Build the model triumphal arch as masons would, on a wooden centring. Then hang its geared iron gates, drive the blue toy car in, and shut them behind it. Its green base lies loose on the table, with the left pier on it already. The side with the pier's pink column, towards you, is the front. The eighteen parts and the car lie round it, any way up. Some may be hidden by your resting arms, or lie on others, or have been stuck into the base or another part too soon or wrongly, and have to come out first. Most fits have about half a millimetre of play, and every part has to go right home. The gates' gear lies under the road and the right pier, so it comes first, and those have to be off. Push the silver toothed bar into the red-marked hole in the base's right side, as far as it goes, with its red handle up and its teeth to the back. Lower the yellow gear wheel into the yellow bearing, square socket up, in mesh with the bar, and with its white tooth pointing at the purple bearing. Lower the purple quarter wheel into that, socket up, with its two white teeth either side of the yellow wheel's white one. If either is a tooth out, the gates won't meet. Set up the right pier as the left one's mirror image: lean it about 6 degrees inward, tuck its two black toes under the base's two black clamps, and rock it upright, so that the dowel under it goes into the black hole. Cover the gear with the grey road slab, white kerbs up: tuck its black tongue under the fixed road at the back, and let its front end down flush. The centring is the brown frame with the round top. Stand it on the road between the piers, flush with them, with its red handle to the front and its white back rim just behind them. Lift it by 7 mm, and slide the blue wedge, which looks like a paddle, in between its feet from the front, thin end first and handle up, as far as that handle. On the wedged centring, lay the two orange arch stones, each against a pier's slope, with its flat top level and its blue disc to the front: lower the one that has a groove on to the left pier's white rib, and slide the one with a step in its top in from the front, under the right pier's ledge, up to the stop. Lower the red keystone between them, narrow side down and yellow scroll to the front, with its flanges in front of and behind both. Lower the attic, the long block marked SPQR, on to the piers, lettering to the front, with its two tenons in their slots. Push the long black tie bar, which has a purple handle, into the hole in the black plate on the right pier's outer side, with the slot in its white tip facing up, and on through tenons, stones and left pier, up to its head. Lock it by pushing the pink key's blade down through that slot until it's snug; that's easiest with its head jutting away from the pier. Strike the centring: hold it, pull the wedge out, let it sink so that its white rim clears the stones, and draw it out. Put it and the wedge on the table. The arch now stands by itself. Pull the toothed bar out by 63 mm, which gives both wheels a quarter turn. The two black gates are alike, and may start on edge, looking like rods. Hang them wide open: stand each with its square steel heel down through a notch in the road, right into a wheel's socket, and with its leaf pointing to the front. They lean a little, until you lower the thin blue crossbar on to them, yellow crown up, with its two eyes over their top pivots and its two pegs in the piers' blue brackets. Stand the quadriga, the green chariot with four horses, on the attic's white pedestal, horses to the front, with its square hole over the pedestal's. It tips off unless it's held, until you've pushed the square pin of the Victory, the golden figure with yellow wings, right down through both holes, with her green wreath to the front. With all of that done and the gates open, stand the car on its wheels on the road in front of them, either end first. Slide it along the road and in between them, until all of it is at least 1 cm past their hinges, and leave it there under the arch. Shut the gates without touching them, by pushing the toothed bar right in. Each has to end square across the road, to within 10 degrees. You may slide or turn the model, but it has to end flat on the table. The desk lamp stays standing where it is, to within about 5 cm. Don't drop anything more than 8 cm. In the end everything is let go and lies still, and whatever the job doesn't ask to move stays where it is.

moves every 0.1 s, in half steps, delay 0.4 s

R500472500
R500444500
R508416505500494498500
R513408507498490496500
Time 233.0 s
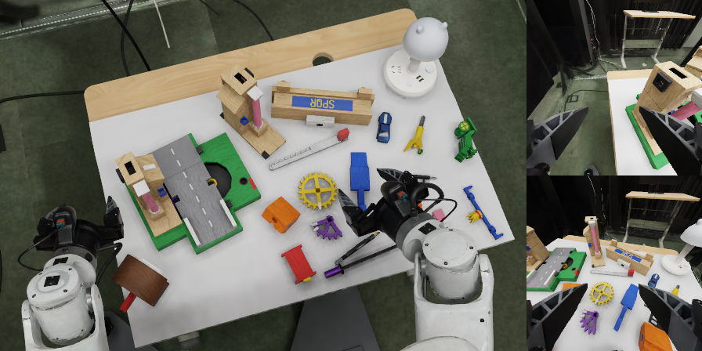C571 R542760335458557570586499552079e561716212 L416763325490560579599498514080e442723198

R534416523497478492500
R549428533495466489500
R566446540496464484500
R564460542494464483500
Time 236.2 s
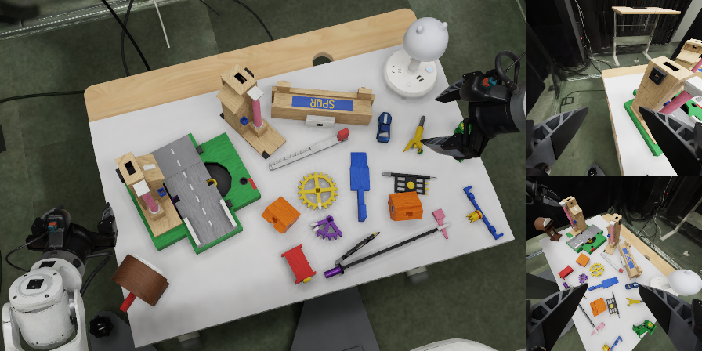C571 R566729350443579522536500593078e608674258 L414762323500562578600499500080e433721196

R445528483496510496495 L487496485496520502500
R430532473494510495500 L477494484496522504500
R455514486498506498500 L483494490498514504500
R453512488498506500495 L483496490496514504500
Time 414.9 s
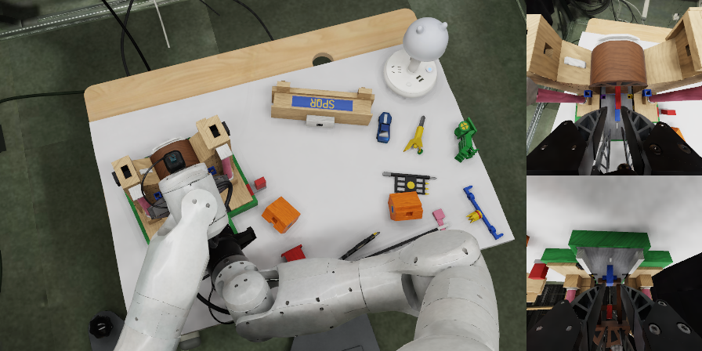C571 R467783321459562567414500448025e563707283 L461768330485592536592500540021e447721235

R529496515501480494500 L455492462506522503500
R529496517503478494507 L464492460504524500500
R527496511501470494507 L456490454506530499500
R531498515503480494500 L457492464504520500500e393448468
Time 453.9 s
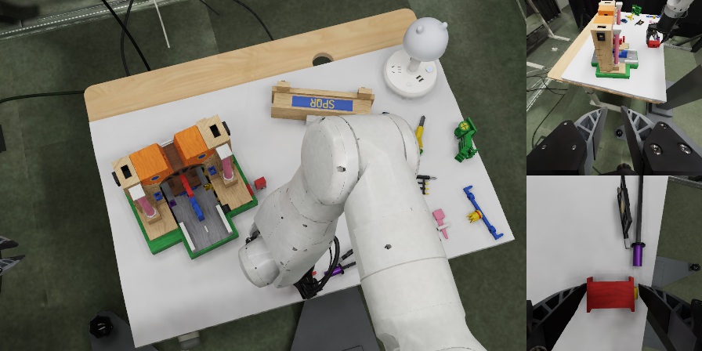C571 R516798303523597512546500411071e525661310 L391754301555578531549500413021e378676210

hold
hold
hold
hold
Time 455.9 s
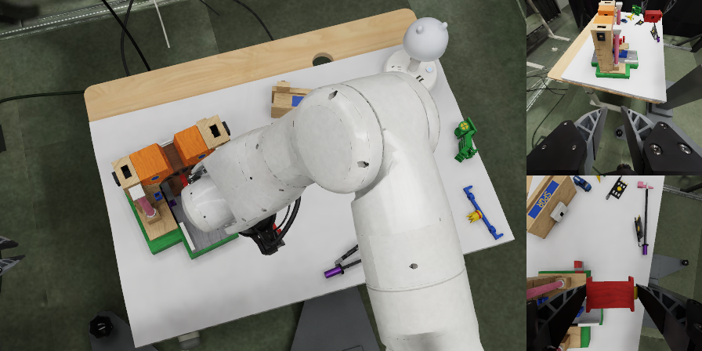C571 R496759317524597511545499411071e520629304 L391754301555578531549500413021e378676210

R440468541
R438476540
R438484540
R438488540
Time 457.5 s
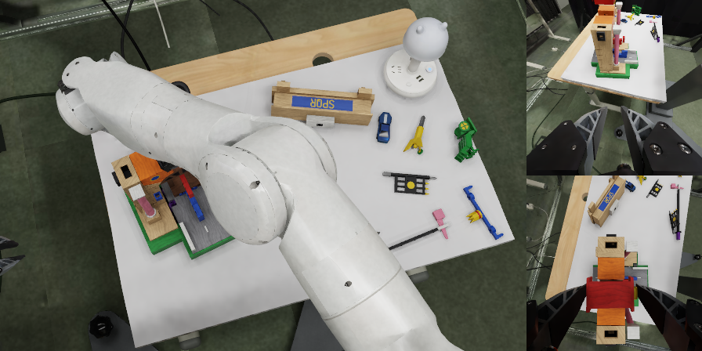C571 R456743346523596513546501411071e499644297 L391754301555578531549500413021e378676210

R498512500
R496512500
R498510500e507518507
R498506498e507514507
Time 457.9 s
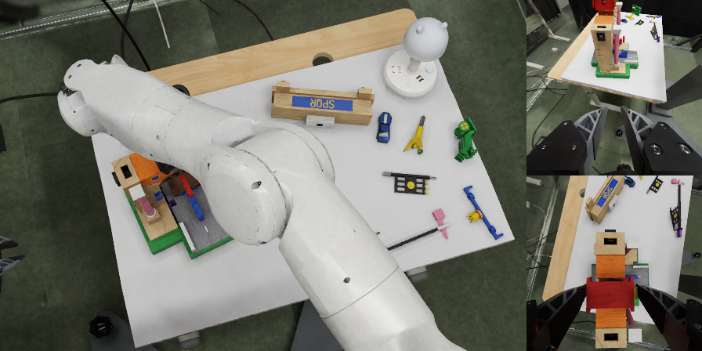C571 R456746346523596512545500411071e499648298 L391754301555578531549500413021e378676210

R500504496
hold
hold
hold
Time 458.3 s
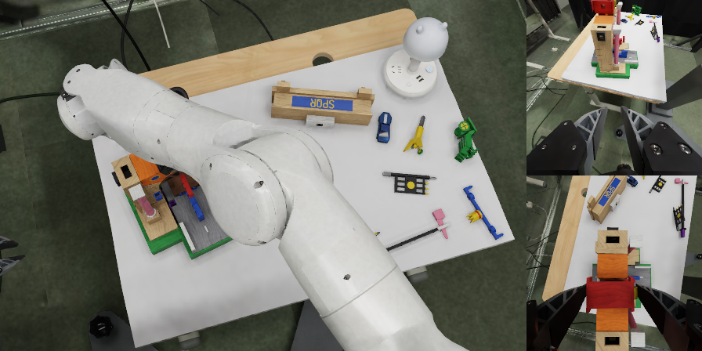C571 R456747346523596513546501411071e499650298 L391754301555578531549500413021e378676210

hold
R500508500
R500516498
R500520498
R500518500
R500516500
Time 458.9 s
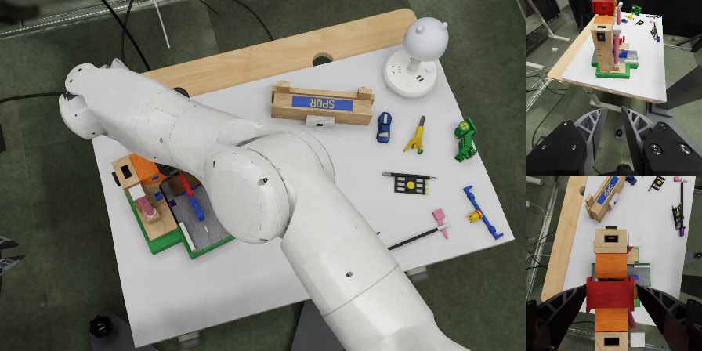C571 R456748346523596512545501411071e499652298 L391754301555578531549500413021e378676210

R498516498
R498514500
R498514500e506520503
R498510500e508518505
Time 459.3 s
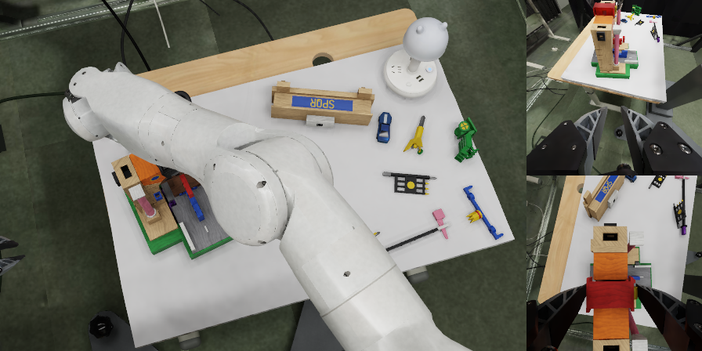C571 R456751346523597512545500411071e499654298 L391754301555578531549500413021e378676210

R500512498
R502512500
R500510500
R500506500
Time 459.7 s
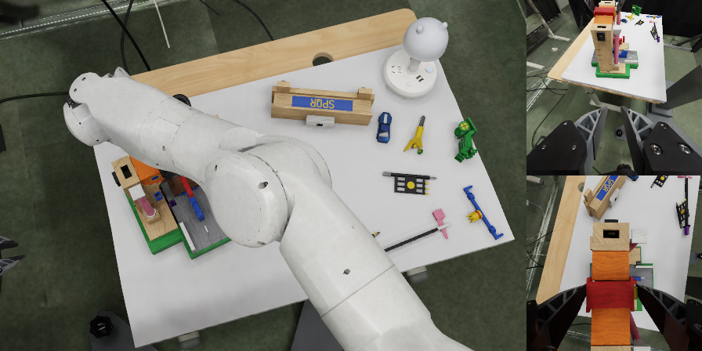C571 R456754346523596513546501411071e499657298 L391754301555578531549500413021e378676210

hold
hold
hold
R500502500500500500514
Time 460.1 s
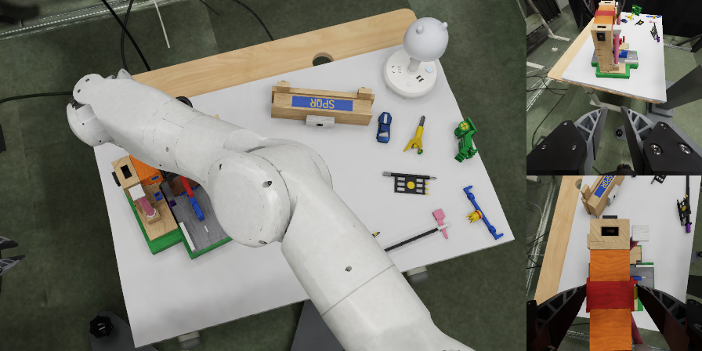C571 R456755346523597512545500411071e500659298 L391754301555578531549500413021e378676210

R500502500500500500509
R500502500500500500508
hold
hold
hold
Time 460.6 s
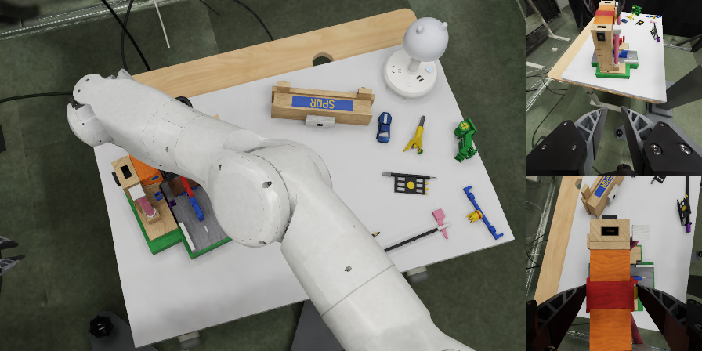C571 R456756346523597512545500411075e499659298 L391754301555578531549500413021e378676210

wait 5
R496484498
R492468495
R498444498500506502500
R508432503502510504500
R537450518505520509500
R562476528509528511500
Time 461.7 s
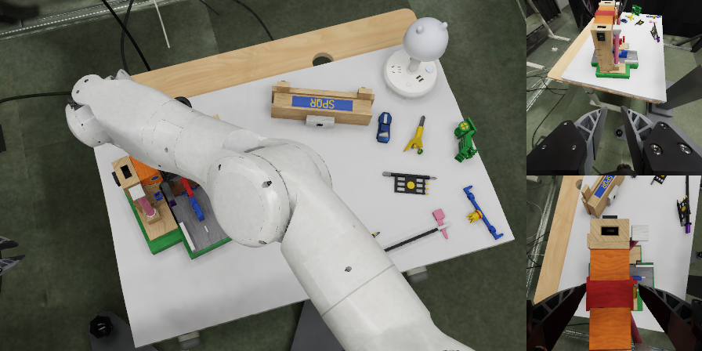C571 R455754346523596512546500411079e500657299 L391754301555578531549500413021e378676210

R562490524505524509500
R562492520505524511500
R566494520507528513500
R559496518503524508500
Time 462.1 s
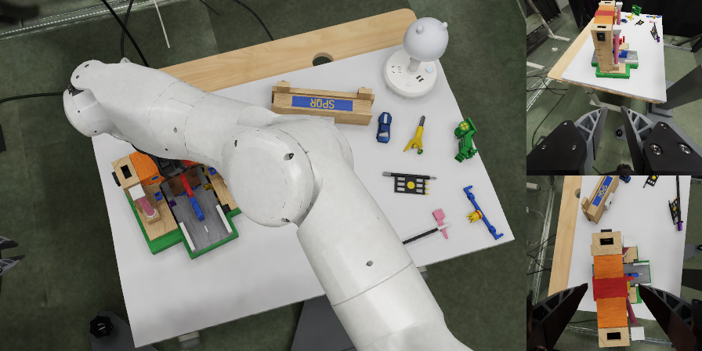C571 R458745346520597513537505407079e506647302 L391754301555578531549500413021e378676210

R558496520503524508500
R564498520507528513500
R557500517503524510500e556480507
R559504516501526510500e550480503
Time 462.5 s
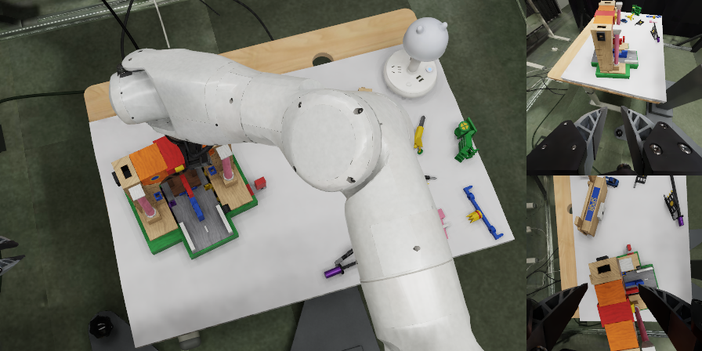C571 R470744350516598515520512403079e521643308 L391754301555578531549500413021e378676210

R562494524509528511500
R549498515505522509500
R553506513503524508500
R559508516507530513500e559496496
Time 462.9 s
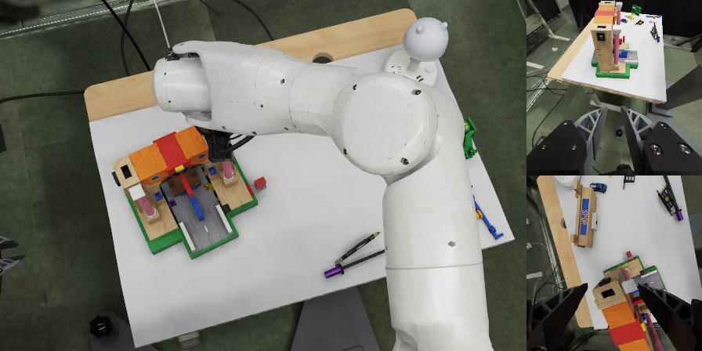C571 R482744355511598517500517401079e535642311 L391754301555578531549500413021e378676210

R573514517507536515500e567494492
R570508523509536513500
R562512520509536515500
R563520516506536517500
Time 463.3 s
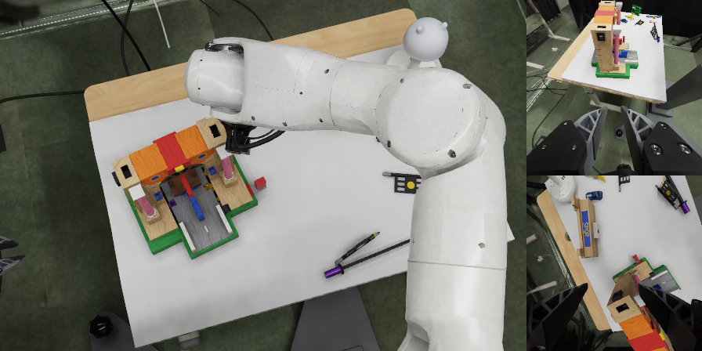C571 R490744358507598520484521404079e545642311 L391754301555578531549500413021e378676210

R559526512505536515496e543502490
R555526513507536515500e531498491
R547522516509534513500
R545526514509536515500
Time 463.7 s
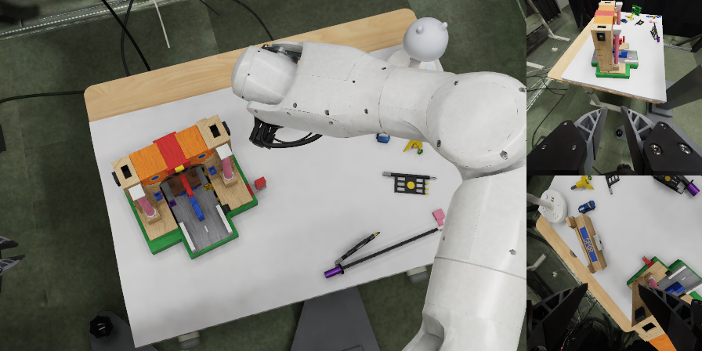C571 R503746363503596526459525413079e558643310 L391754301555578531549500413021e378676210

R541536508507536515500
R538540506507534515500
R534544505507534515500
R534546503507536513500
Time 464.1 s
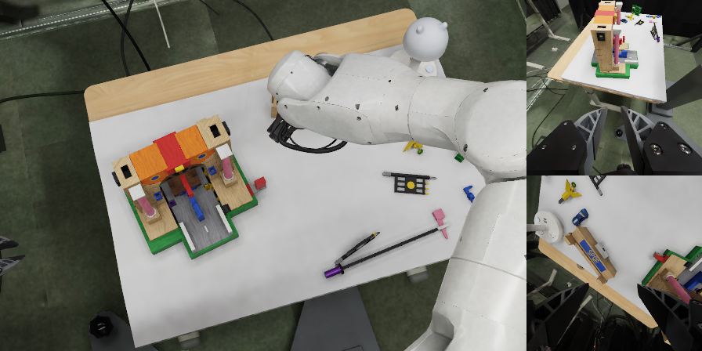C571 R512751367500595532435525428075e565645308 L391754301555578531549500413021e378676210

R530548503507536513500
R526550502507534515500
R524554502507534515500
R522556500507536513500
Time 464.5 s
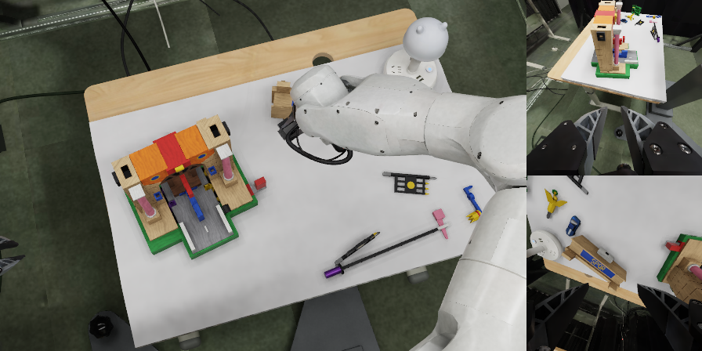C571 R519758370499592539417521448075e570651306 L391754301555578531549500413021e378676210

R518558500505534513500
R512560497505532513500
R512560499507532513500
R508558497505528513500
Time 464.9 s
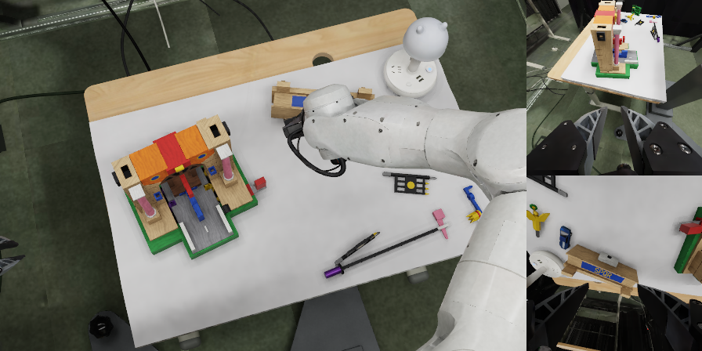C571 R523767372500589546405514472075e571659306 L391754301555578531549500413021e378676210

R507546495503520508500
R502536498502512504500
R500528502500508504500
R497524506e492526495
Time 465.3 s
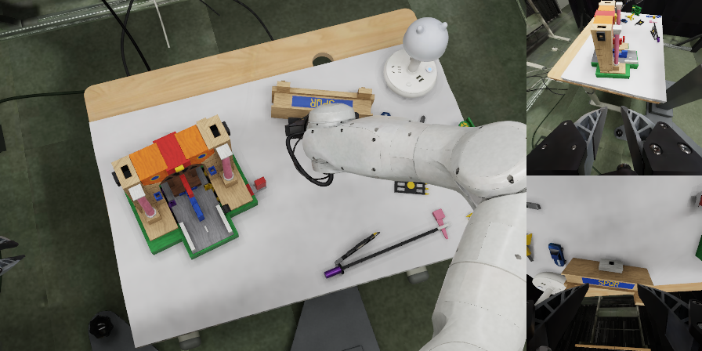C571 R526777374503586551400506496075e569667305 L391754301555578531549500413021e378676210

R498520504500504502500
R500520500
R500516500
R498512502500502502500
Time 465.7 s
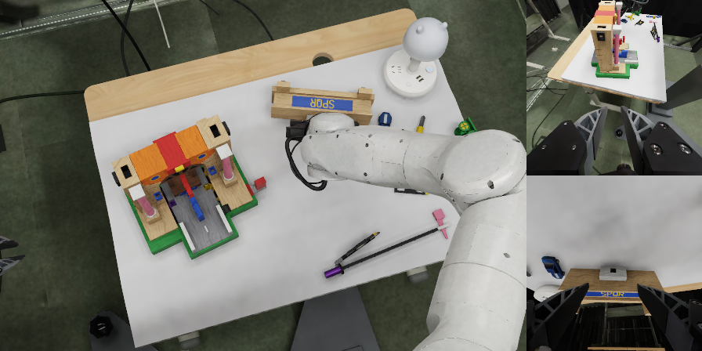C571 R527784375504585552400502505075e567673305 L391754301555578531549500413021e378676210

R498512502500504504500
R498514502
R500510502
R498504498
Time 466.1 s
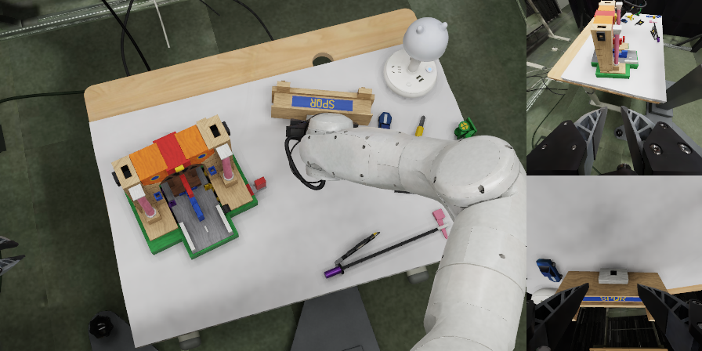C571 R528786376505585552400502507075e566676305 L391754301555578531549500413021e378676210

R496502498
R496500498
hold
hold
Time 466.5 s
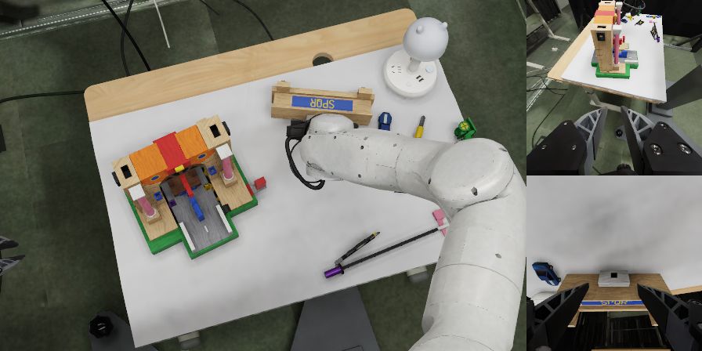C571 R528788377505585552400501508075e564677304 L391754301555578531549500413021e378676210

R497514508
R498528516
R499524510
R497522506
R497522508
R497520508
R496518504
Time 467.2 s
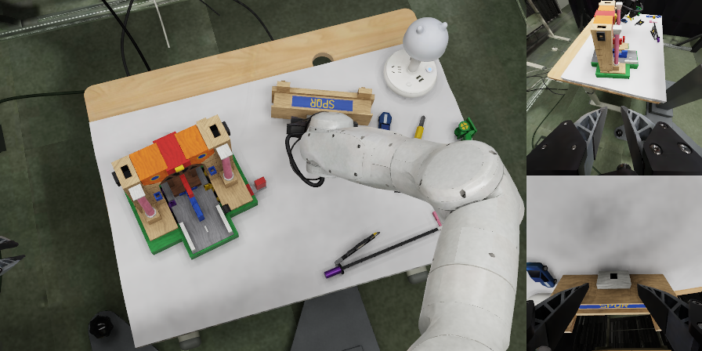C571 R528791379505585552400501508075e562679304 L391754301555578531549500413021e378676210

R498514504
R498512504
R498512504
R498512504
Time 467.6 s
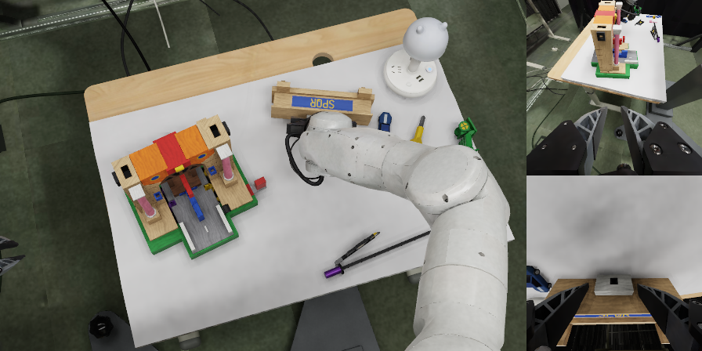C571 R528794381505585552400501508075e559682304 L391754301555578531549500413021e378676210

R498512504
R498508502
R496506500500500500460
R498504498500500500460
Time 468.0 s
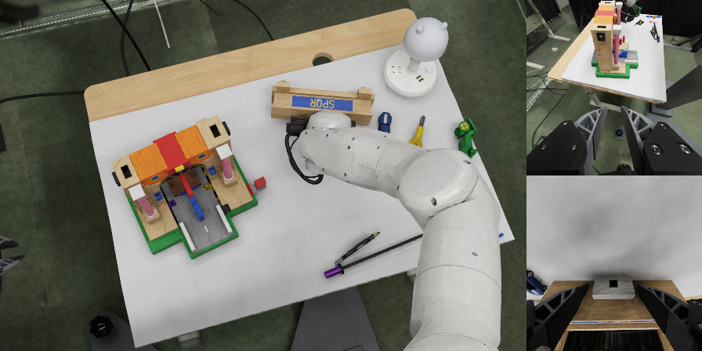C571 R528797382505585552400501508075e556685304 L391754301555578531549500413021e378676210

R498502498500500502460
R500502498500500502460
R500502498500500500460
R500502498500500500460
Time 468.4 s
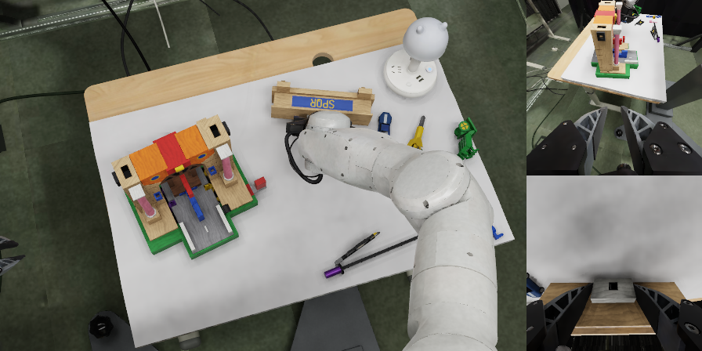C571 R528798383505585552400501508061e555686303 L391754301555578531549500413021e378676210

hold
hold
hold
hold
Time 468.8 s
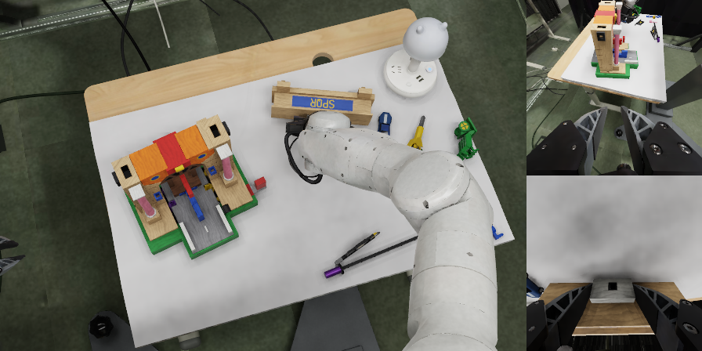C571 R528798383505585553400501508060e556685304 L391754301555578531549500413021e378676210

R500482498
R498462498
R501444506
R507436515
R507458515
R505478515
R503492508
R503492506
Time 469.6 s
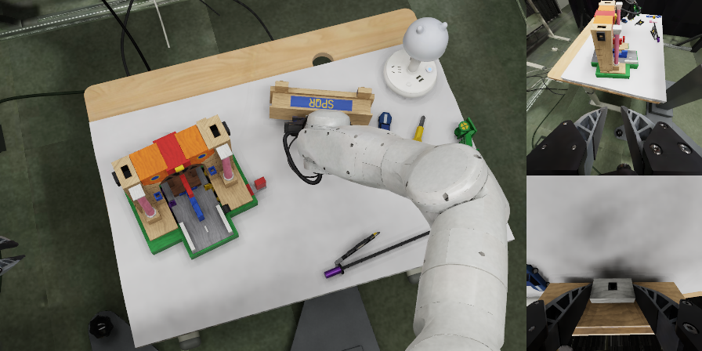C571 R527792380505586551400501508060e559681305 L391754301555578531549500413021e378676210

R503492506
R503494508
R503494508
R501494506
R499494506
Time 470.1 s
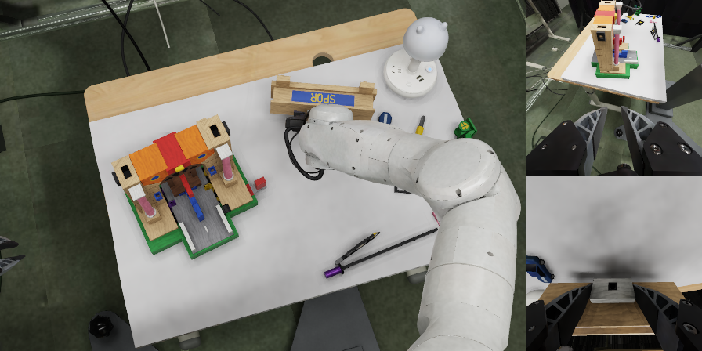C571 R527789381504585552400500508060e561679305 L391754301555578531549500413021e378676210

R501494506
R501494506
R501494506
R501494506
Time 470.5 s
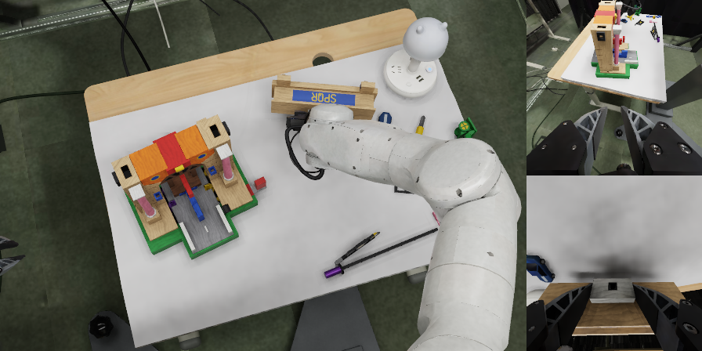C571 R528789381505585552400500508060e563677305 L391754301555578531549500413021e378676210

R493472489499510510490
R487450471496518518490
R484432460496524524490
R486426458498526526490
R482424456497526528490
R484426456495528528490
R482428458495528528490
R482430458495526528490
